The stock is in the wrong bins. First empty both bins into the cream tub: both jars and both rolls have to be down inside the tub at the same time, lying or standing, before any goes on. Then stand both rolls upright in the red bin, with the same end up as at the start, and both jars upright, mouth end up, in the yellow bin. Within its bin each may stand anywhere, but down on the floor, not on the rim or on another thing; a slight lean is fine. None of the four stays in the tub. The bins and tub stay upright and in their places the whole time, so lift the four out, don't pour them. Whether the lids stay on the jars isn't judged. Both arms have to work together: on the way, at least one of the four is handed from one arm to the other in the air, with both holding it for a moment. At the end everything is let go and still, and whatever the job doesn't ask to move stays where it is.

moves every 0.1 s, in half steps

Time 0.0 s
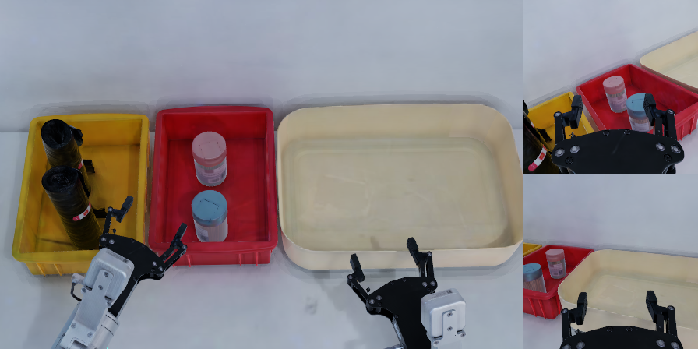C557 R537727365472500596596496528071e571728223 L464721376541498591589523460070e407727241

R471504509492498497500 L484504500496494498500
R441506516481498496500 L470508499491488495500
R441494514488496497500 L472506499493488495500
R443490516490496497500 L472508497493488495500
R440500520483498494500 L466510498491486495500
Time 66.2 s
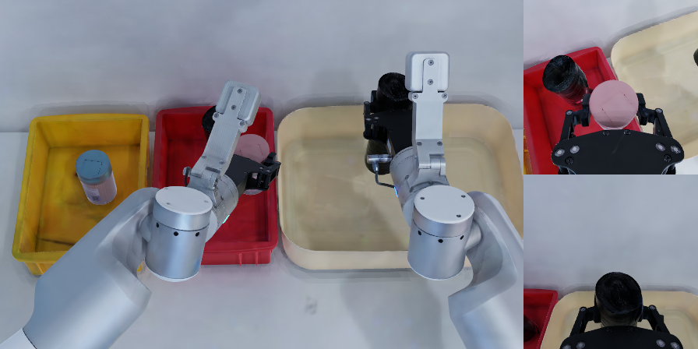C557 R539701406495534594600500506034e579700276 L494718398528558576594501465049e422694290

R423498480500490500490 L429500489500490498490
R423496480500492502490 L429500489500490498490
R425498480500492502490 L429502489500490500490
R423498480502490500490 L429500491500490500490
R425498480502490500490 L429500491500490498490
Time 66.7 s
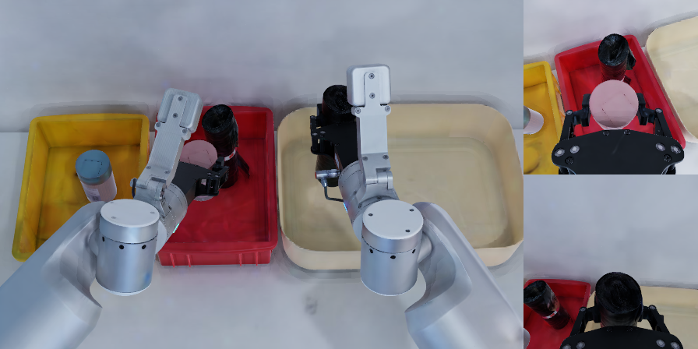C557 R520701401487534593599500514034e573702278 L475718395521558579597500474049e411698285

R425496480500490500490 L427500492500490500490
R425496480500490500490 L427500490500490500490
R423496480502492500490e462512504 L429500489500490500490
R425500480502492500490e462514504 L427502490500490500490e469514471
R423508478500490502490 L429504489500490500490e471514471
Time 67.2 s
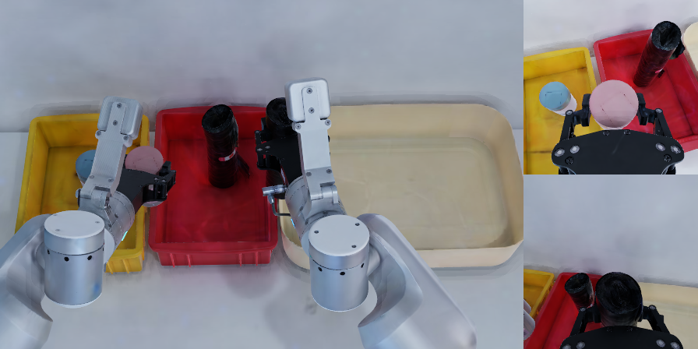C557 R502701396480534592598500521034e566705279 L458718393514558580598501482049e402700279

R430518481500490500490 L431514489500490498490
R432524483500490500490 L431522491500488498490
R442540484500488500490 L437534492500488500490
R450548487502490500490 L445540492500488500490
R473536493 L467530493500492500490
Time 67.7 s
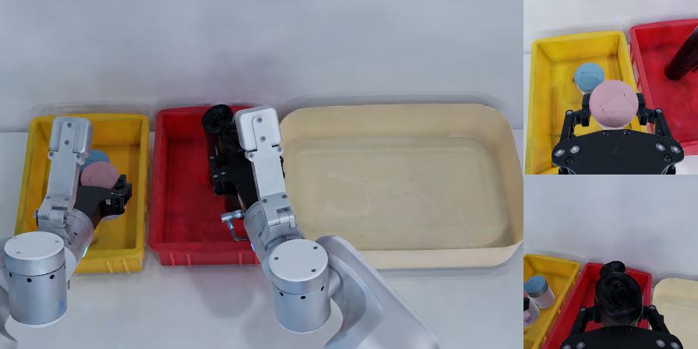C557 R489709392472534590596500529034e562707278 L443725390507558581600500492049e396702272

R479534494500494500490 L477530496500494500490
R481532496 L482530498500494500490
R487538495500496498490 L479536496
R490530497 L484528498500496500490
R492520499500496500490 L486522499
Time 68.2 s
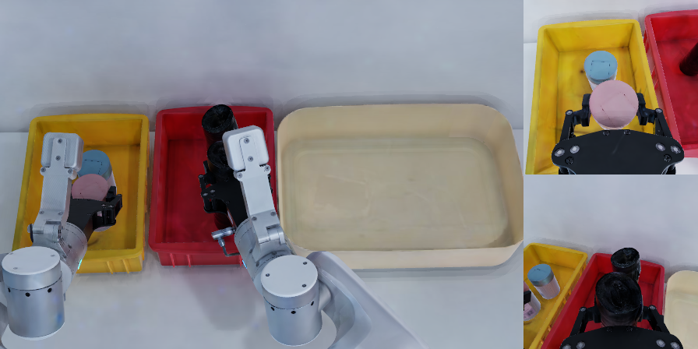C557 R485717391469534589594500533034e561708277 L439731390504558581600500495049e395704269

R494518499 L490520499500496500490
R496516500 L490518499
R496516500 L494516499
R494514499500498500490 L496516498500498498490
R492514499 L494516499
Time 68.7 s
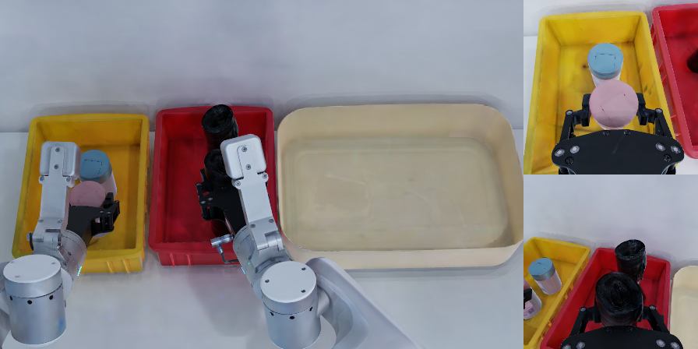C557 R484721391467534588594500535034e561709276 L438735390502558581600500497049e395705268

R496510500 L494514501500496500490
R498506500 L496506500
hold
R496498500
R496498500
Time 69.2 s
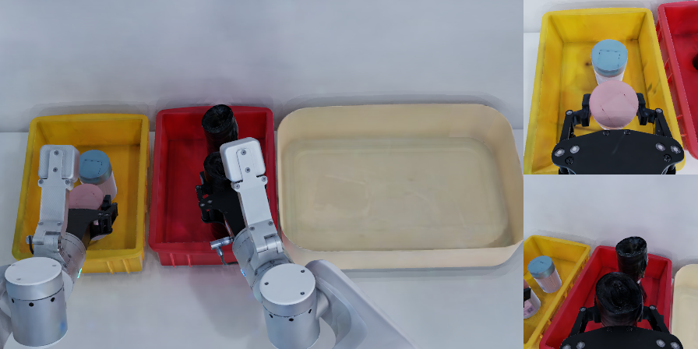C557 R484722391467534588594500535034e561709276 L437737389501558581600500499049e395706268

hold
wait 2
R500512500 L500512500
R500528500 L500524500
R500538500 L500534500
R500540500 L498536500
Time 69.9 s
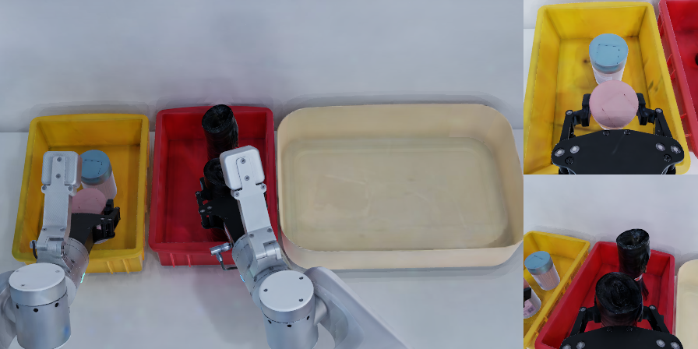C557 R483727391467534588594500535034e561710275 L437741390501558582600500499049e395706268

R500524500500498498536 L498522498498502500522
R500510498500498498536 L498510498498500500522
R502508498498500500531 L498502500500500500520
R504506500498500500513 L498502500500500500506
R502506500
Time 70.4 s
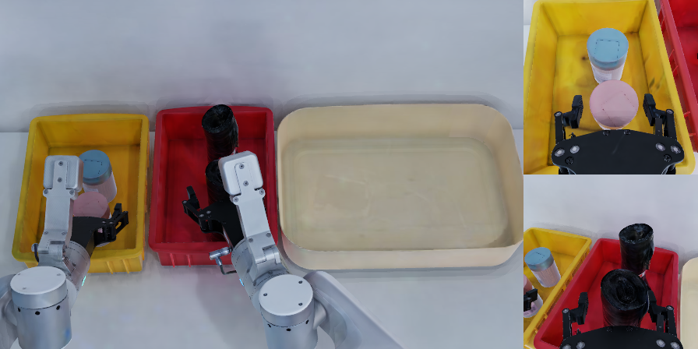C557 R483729391466534588593500536069e561711275 L437742390501558582600500499069e396707267

R504504500
R504502500
hold
R511490475 L498484476
R519480454 L497468456
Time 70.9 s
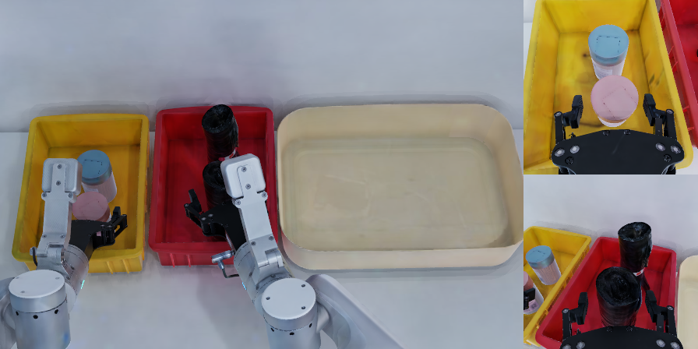C557 R484727388466534588593500536069e563711273 L437741387501558581600500499069e394707266

R518482458 L500468460
R518482458 L500466462
R521474452 L499458456
R519470454 L498454458
R518474458 L498460464
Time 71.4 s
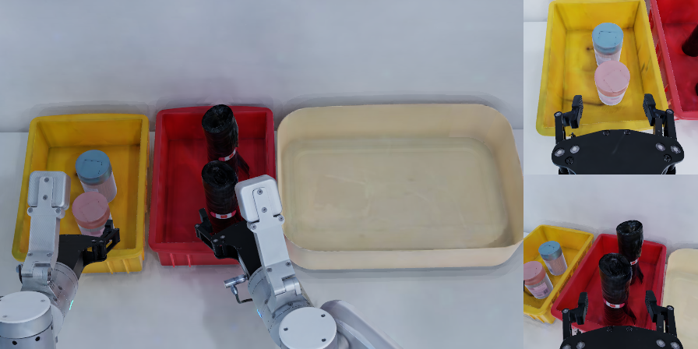C557 R488721377466534588593500536069e570714268 L437731377501558581600500499069e389706261

R510486477 L498478480
R505496491 L499490494
hold
hold
hold
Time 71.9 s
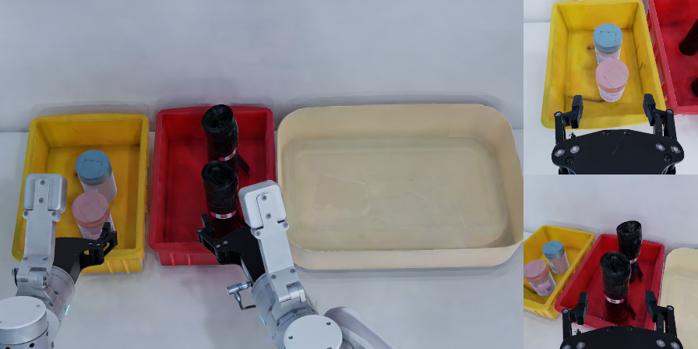C557 R489720375466534588593500536069e571714267 L437729375501558582600500499069e388706260

hold
hold
hold
hold
hold
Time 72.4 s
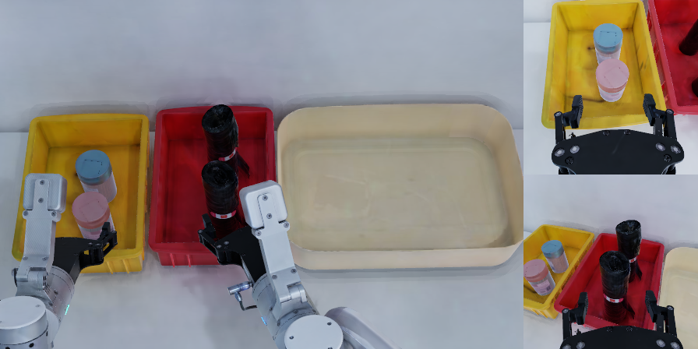C557 R489720375466534588593500536069e571714266 L437729375501558581600500499069e388705260

hold
hold
hold
hold
hold
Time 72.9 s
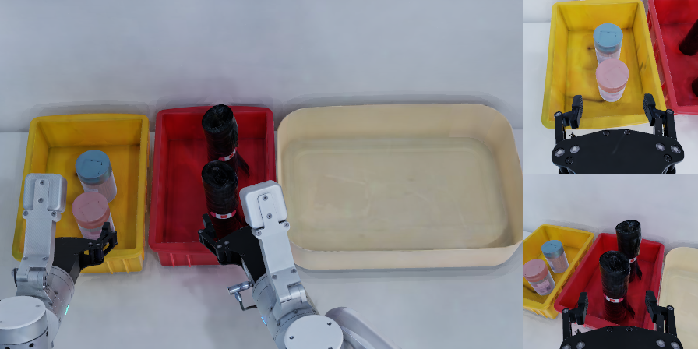C557 R489720375466534588593500536069e571714266 L437729375501558581600500499069e388705260

done
